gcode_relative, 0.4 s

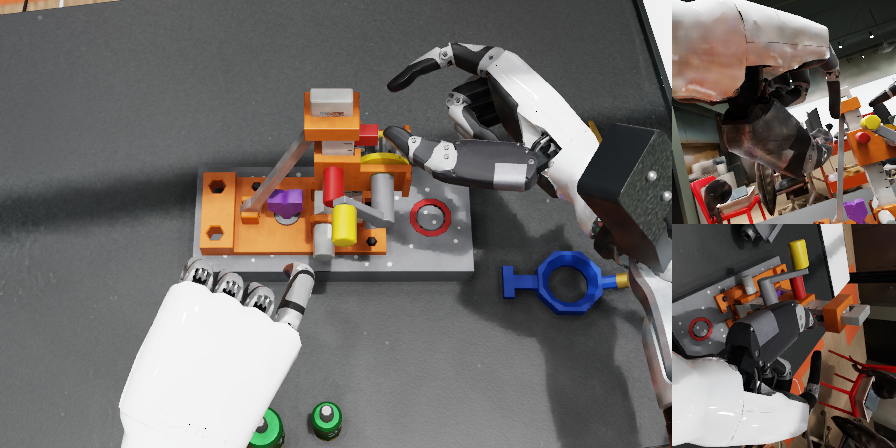R 413 -49 193, 23 96 -16, 97 -23 3, 30, tips 11 83 183, 0 127 183, -11 82 116, -28 85 117, -46 87 119. L 300 47 173, 73 -32 -60, -38 55 -75, 31, tips 6 -79 184, -4 -127 181, -16 -83 118, -33 -83 117, -51 -87 118. Camera 94 36 769, 39 -5 -92, -14 -99 0

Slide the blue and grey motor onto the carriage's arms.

T1 G91 G1 X0.0 Y0.0 Z0.0 A0.0 B0.0 C0.0 S36.0
T2 G91 G1 X0.8 Y20.1 Z-7.5 A-7.0 B12.5 C6.6 S55.7
T2 M100 (thumb) 0.0 8.6 2.0
T2 M100 (index) 0.2 -8.1 1.4
